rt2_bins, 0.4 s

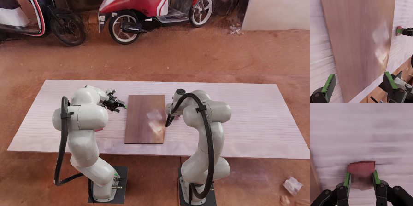R 510 -209 20, 0 -1 -100, 4 -100 1, 44. L 484 236 139, 0 -65 -76, 0 -76 65, 90. Camera -195 -36 1254, 56 1 -83, 3 -100 0

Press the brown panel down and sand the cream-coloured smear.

0 128 127 128 128 128 128 241 128 128 128 128 128 128 0
